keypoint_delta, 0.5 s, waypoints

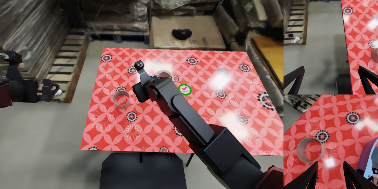R -4 457 288, -42 76 49, 81 7 59, 45. L -340 375 240, 4 76 65, 100 0 -6, 99. Base. Camera 576, 2 87 49, 100 -2 0

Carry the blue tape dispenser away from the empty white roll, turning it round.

R522477513554535506584530464 L500500500505500500496500500 B500500500
